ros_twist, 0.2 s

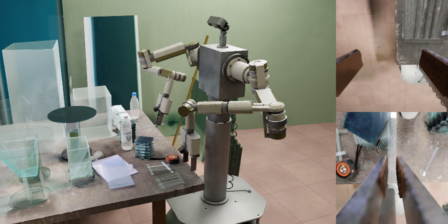R 370 -70 172, 29 2 -96, -2 -100 -2, 11. L 371 402 139, -1 0 -100, 0 -100 0, 84. Camera 945 1676 913, -32 -88 -34, -94 34 0

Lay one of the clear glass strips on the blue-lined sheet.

right_twist: {linear: {x: 0.235, y: 0.112, z: 0.105}, angular: {x: 0.12, y: 0.10, z: -0.04}}
right_gripper: {position: 0.000}
left_twist: {linear: {x: 0.000, y: 0.000, z: 0.000}, angular: {x: 0.00, y: 0.00, z: 0.00}}
left_gripper: {position: 0.084}
